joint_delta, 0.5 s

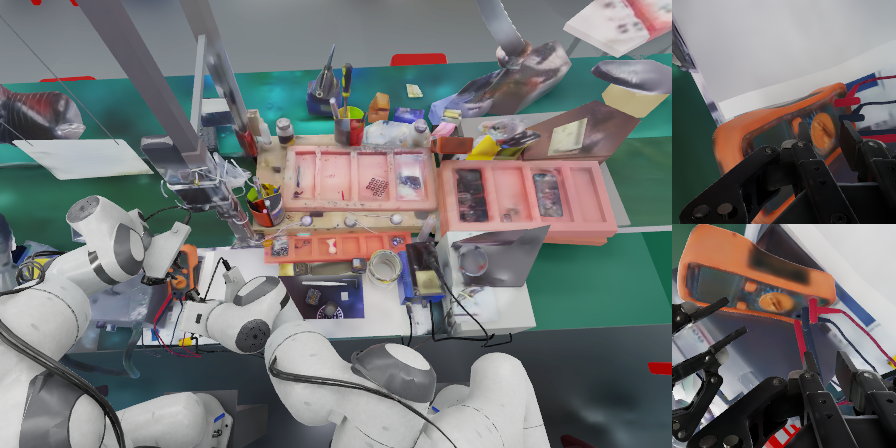R joints -85 -41 141 -110 -50 201 3, 284 353 135, 33 64 -69, -69 -33 -64, 21. L joints 16 -11 -5 -152 -12 134 -50, 377 406 143, -10 -15 -98, -93 36 4, 28. Camera 75 -38 1141, 40 0 -92, -3 -100 -1

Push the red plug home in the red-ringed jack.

done
